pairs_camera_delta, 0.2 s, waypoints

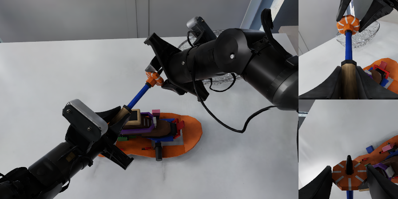R 22 -53 533, -49 8 87, 68 66 32, 46. L -60 35 511, 56 -49 67, 77 60 -20, 20. Camera 643, 0 -56 -83

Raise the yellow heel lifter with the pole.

R: position x=+4 y=-2 z=+2 rotation rx=+0.3 ry=-0.1 rz=+0.0 grip=-39 | L: position x=-2 y=+1 z=+1 rotation rx=+0.2 ry=+0.1 rz=+0.0 grip=-20
